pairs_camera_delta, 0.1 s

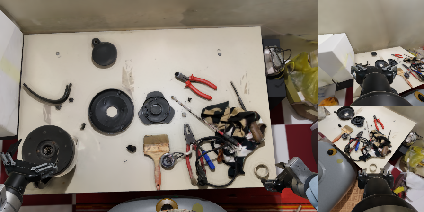R 352 213 1267, -23 0 97, 75 -64 18, 68. L -319 100 1063, 18 -62 76, 97 23 -5, 104. Camera 1343, 0 -27 -96

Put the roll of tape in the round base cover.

R: position x=+1 y=-1 z=+3 rotation rx=-0.1 ry=+0.4 rz=-0.4 grip=+1
